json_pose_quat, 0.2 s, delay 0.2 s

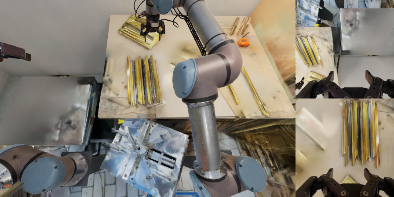R 750 -34 160, -10 -2 -100, -9 100 -1, 88. L 369 447 423, 46 0 -89, -1 100 0, 88. Camera 72 9 764, 40 -2 -92, -1 -100 1
{"right": {"position": [0.750, -0.034, 0.160], "rotation": [0.048, 0.046, -0.998, 0.007], "gripper": 0.088}, "left": {"position": [0.369, 0.447, 0.423], "rotation": [0.234, -0.003, 0.972, -0.001], "gripper": 0.088}}

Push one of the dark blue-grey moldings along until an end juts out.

{"right": {"position": [0.770, -0.049, 0.079], "rotation": [-0.048, 0.042, -0.996, 0.064]}}
